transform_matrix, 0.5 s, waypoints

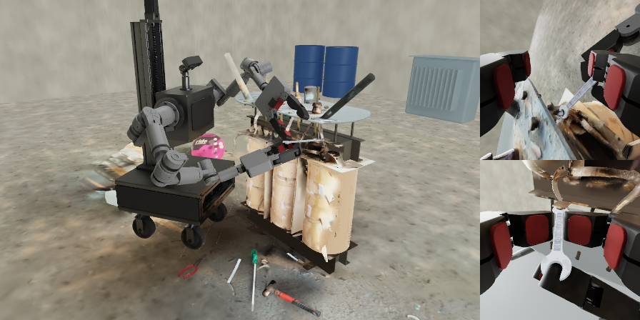R 662 -140 694, 80 50 33, -53 85 -1, 2. L 639 -180 784, 65 -62 -44, -55 2 -84, 106. Camera 945 -1737 1199, -32 88 -34, 94 34 0
right matrix: 0.287 -0.528 0.799 0.662 0.162 0.849 0.502 -0.140 -0.944 -0.015 0.330 0.694; gripper: 0.002
left matrix: -0.529 -0.548 0.648 0.639 -0.785 0.024 -0.619 -0.180 0.324 -0.836 -0.443 0.784; gripper: 0.106

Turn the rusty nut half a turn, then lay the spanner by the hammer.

right matrix: 0.298 -0.480 0.825 0.659 0.152 0.877 0.456 -0.135 -0.942 -0.011 0.334 0.694; gripper: 0.000
left matrix: -0.531 -0.549 0.645 0.634 -0.792 0.052 -0.608 -0.174 0.300 -0.834 -0.462 0.784
